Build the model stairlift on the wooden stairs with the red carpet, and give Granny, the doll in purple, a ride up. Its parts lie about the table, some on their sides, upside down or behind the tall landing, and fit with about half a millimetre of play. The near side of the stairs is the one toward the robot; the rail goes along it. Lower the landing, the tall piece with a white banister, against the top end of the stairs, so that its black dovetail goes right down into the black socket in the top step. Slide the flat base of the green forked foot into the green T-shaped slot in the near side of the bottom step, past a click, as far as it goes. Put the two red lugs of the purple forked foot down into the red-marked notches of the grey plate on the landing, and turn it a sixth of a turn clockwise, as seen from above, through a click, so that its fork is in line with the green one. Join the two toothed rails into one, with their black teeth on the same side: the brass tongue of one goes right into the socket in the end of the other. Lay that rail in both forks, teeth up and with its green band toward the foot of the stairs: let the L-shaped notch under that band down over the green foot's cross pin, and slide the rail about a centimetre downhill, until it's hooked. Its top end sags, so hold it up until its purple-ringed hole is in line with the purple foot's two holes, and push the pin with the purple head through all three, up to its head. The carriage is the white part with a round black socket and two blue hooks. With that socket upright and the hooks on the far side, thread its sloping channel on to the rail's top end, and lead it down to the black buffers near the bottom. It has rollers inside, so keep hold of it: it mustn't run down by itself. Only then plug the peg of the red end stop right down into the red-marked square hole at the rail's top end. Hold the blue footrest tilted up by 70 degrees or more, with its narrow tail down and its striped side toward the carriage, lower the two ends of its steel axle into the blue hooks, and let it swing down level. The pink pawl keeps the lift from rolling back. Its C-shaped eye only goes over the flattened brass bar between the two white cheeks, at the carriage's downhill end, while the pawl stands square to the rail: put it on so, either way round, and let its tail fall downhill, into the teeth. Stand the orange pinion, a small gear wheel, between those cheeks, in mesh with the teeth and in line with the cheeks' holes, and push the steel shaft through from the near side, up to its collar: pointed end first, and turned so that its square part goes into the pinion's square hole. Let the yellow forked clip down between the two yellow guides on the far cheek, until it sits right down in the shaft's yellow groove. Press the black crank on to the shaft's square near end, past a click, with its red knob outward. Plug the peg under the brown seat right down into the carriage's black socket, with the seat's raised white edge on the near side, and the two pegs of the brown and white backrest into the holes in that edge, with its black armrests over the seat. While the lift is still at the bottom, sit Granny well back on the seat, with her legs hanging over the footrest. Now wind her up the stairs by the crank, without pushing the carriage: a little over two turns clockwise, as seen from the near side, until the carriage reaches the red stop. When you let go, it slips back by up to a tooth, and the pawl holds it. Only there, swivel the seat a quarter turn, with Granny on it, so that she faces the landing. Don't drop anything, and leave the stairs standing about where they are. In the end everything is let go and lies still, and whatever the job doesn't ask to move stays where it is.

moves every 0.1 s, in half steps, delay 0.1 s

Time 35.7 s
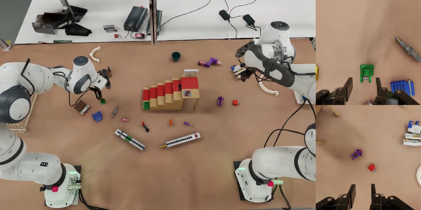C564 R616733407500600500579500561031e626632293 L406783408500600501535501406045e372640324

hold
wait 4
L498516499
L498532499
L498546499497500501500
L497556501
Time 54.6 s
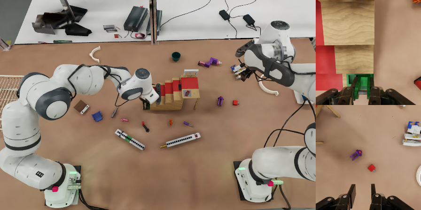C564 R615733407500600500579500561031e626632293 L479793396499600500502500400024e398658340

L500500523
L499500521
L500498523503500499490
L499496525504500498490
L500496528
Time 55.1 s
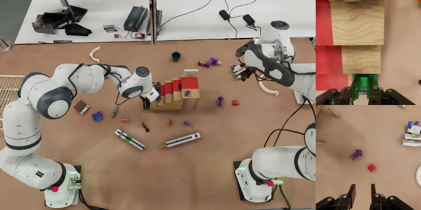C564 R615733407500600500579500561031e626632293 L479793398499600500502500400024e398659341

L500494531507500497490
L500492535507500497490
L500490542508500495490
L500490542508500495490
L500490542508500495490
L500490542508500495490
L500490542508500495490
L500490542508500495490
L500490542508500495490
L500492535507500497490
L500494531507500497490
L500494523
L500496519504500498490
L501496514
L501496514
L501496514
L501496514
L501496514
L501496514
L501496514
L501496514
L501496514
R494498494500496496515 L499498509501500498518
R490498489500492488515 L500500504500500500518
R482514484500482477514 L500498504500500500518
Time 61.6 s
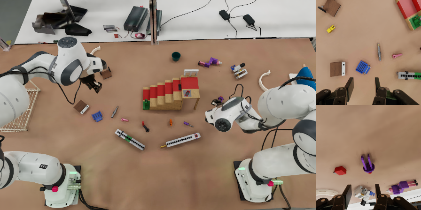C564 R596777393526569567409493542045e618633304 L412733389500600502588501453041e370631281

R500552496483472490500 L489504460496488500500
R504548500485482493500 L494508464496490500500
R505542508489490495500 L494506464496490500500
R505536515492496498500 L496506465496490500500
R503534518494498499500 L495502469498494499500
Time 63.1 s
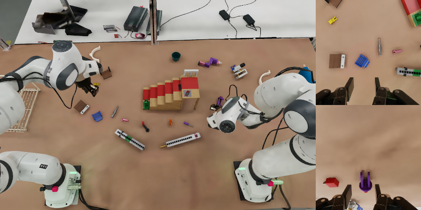C564 R595788393519573565404500528045e617636317 L411733384500600501590500457041e369632275

R501508505 L501502505
R498506503 L501502505
R496502500 L501502505
R496498500 L501502505
R497496498 L501502505
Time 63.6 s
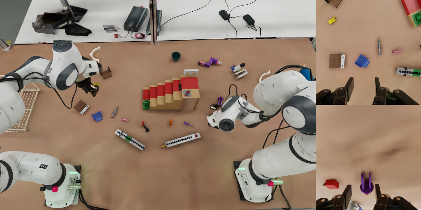C564 R596790394520574564404500529045e617636320 L411733384500600501590500457041e369632275

R499494497 L501502505
R501494498 L501502505
R503496499 L501500505
R503496499 L501500505
R503496499 L502500504
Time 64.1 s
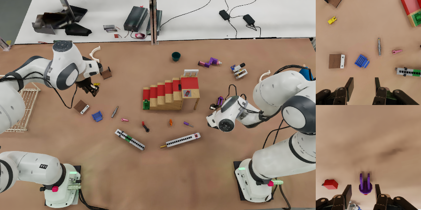C564 R596790394519574565404500528045e617636320 L411733384500600500590500457041e370632275

R503496499
R503496499
R503496499
R503496499
R503496499
R503496499
R503496499
R503496499
R503496499
R505508510503498499500
R508520521
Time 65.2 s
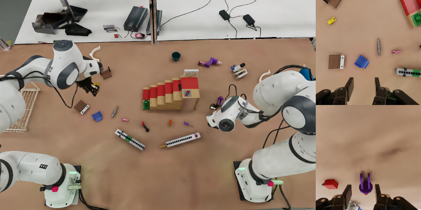C564 R596790394519574565404500528045e617637321 L411733384501600500590499457041e370632276

R509532531503500499500
R508544533
R502550527499502502500
R498554527
R497556524
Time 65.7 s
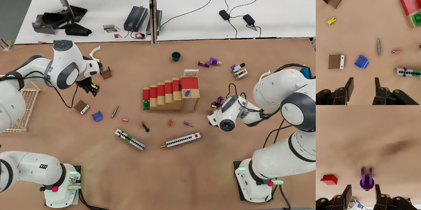C564 R598791399520570568404500527045e618638324 L411733384501600500590499457041e370632276

R498552522495502504500
R497548520495502504500
R497546520495502501500
R499544518
R498542515
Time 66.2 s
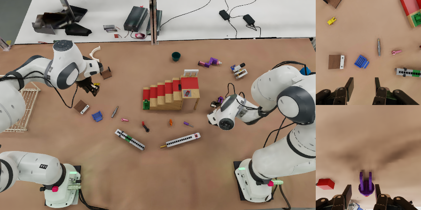C564 R599794402520571568404500528045e618640329 L411733385501600500590499457041e370632276

R497540512
R497538512
R498536511
R498534508
R499532506
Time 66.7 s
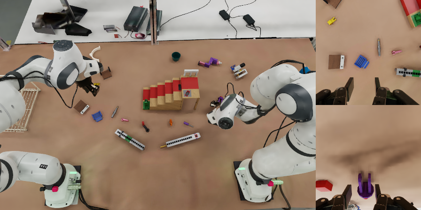C564 R599795403520571568404500528045e618641332 L411733385501600500590499457041e370632276

R497532505
R497530505
R497530505
R498530503
R497524501
R497516501
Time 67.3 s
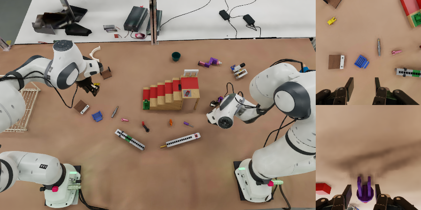C564 R599798403520572567404501528045e618642334 L411733385501600500590499457041e370632276

R496506500
R498496499
R498492499
R499490497
R499490497
R499490497
R499490497
R499490497
R499490497
R499490497
R501492498
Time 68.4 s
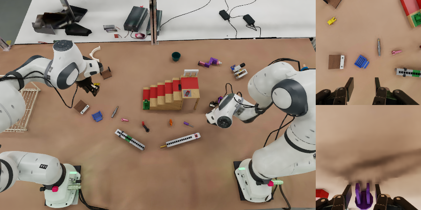C564 R598800404520572566404500528045e618644337 L411733385501600500590499457041e370632276

R502494497
R503496495
R503498495
R502500497
hold
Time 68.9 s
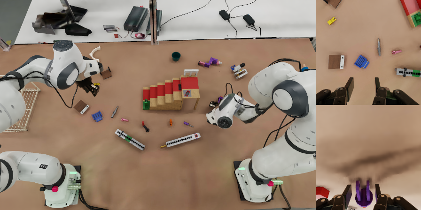C564 R598799403520572567404500528045e618643335 L411733384501600500590500457041e370632276

hold
hold
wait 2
R500502500499500502460
R500502500499500502460
R500502500499500502460
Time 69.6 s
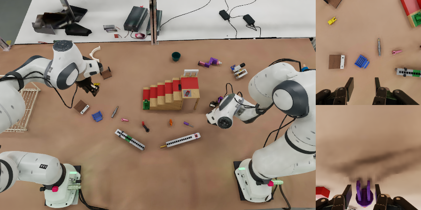C564 R598799403520572567404500528037e618643335 L411733384500600500590500457041e370632276

R500502500500500500471
R500502500500500500477
R500502500500500500477
R500502500500500500477
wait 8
R500496500
R500490500
R500482500
R500474500
R502462501
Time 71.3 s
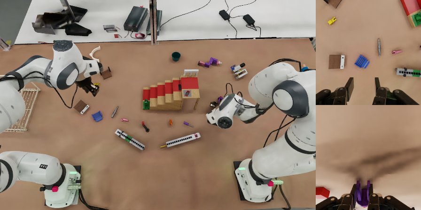C564 R598799403519572566404500528023e618643334 L411733384500600500590500457041e370632276

R503452502
R507444500
R508440498
R509430496496502500490
R508420495490502501490
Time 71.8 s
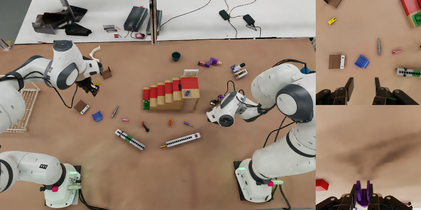C564 R597793404517573566404498528023e619639327 L411733384500600500590500457041e370632276

R502402497480502506490
R497388498471502513490
R493380500465502519490
R493378503465500523490
R493386500462500524490
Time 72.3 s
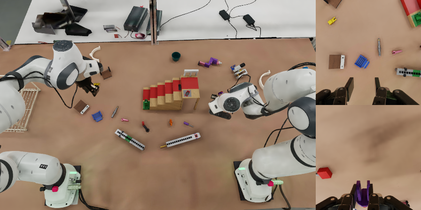C564 R594777403511586550405495530023e622634313 L411733384500600500590500457041e370632276

R490392494457500525490e536484379
R485392491452500529490e549488392
R475384487443498536490e559492407
R469378481437498539490e562494425
R457374474429496544490e558496446
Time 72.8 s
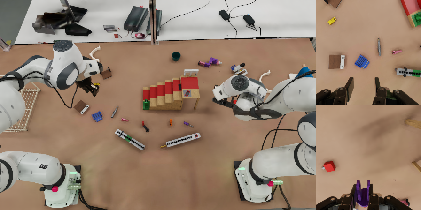C564 R595766405508592538406494535023e624632302 L411733384500600500590500457041e370632276

R438374472425494550490e545498476
R419376472424494552490e528500508
R405388480428492550490
R406404497438492540490
R412436510446496531490
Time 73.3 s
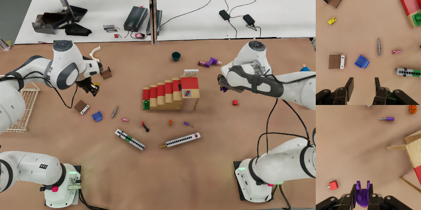C564 R588747399486599498410488541023e630632297 L411733384500600500590500457041e370632276

R412466517448496524490
R408488524449496523490
R405498529447496522490
R401502529447496522490
R398504529447496522490
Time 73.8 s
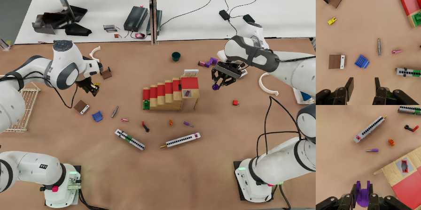C564 R573739397471589465412490547023e622634313 L411733384500600500590500457041e370632276

R395504530449496523490
R394502529449496523490
R392500528449496523490
R394500529450496524490
R417500529463498519490
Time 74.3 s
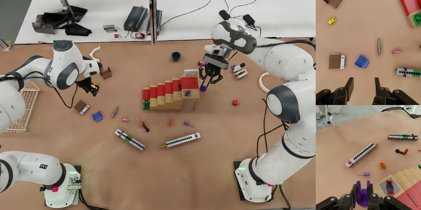C564 R556739396463570439413496548023e611643332 L411733384500600500590500457041e370632276

R422502528466498517490
R427500524472500516490
R429496520474500517490
R444494520480500514490
R458504519484500514490
